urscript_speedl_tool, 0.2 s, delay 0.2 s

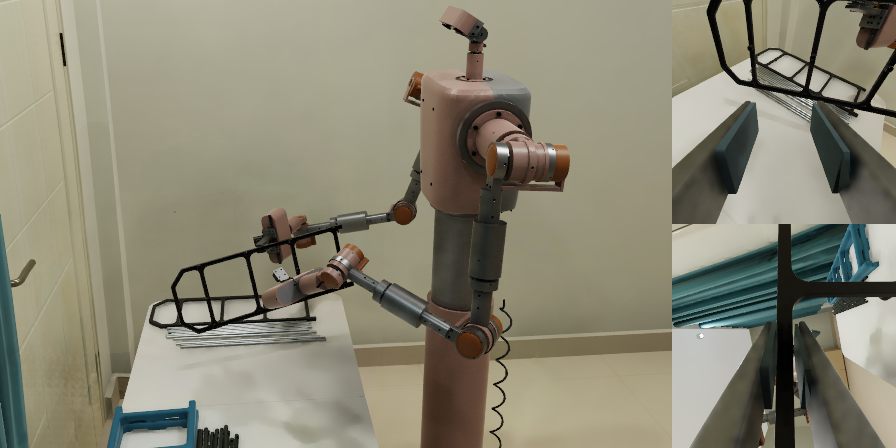R -205 774 1933, -31 -6 -95, 19 97 -13, 11. L -156 809 1705, -51 48 72, 76 -14 63, 35. Camera 1061, 0 34 94, 100 0 0

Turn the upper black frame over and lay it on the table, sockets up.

speedl(in_tool([-0.027, 0.003, 0.028, 0.54, -0.15, 0.54]), a=5) # right
rq_move(255) # right
speedl(in_tool([0.005, 0.036, 0.108, -0.22, 0.26, 0.17]), a=5) # left
rq_move(145) # left
